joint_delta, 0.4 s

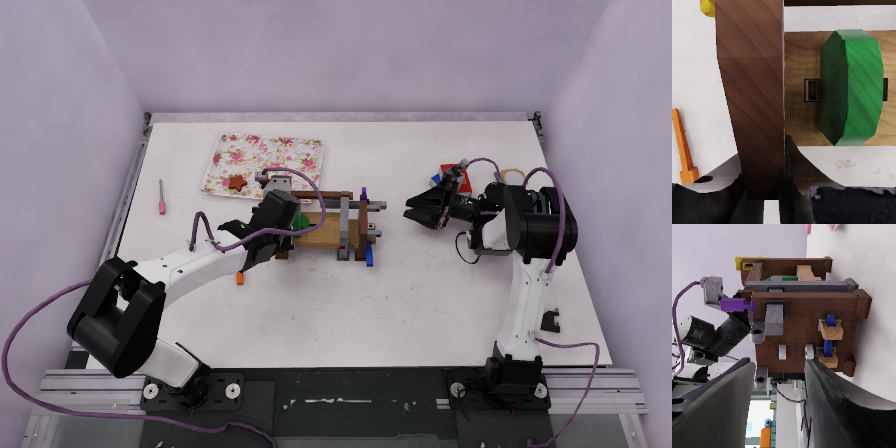R joints -3 130 51 79 -75 91, 391 -155 95, 32 95 0, -1 0 -100, 36. L joints -35 84 49 -15 -23 -25, 320 147 85, 71 -1 -70, -3 -100 -1, 14. Camera -189 24 952, 53 -1 -85, 0 -100 0

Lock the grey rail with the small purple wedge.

R503496506497477503501 L500500500500500500486
